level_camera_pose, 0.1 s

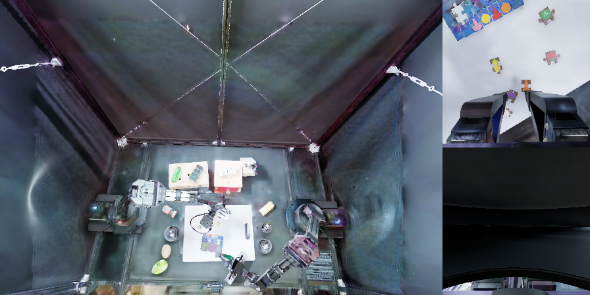R 42 1232 16, -77 34 54, -57 1 -82, 0. L 22 1207 213, -3 99 -12, -83 5 56, 20. Camera 1252, 3 90 44, 100 -4 0
R511808254423534554443501418000 L506802303497599488417505556020

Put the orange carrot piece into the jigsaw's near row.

R511809254424536554442501418000 L504806304494599487417502555021
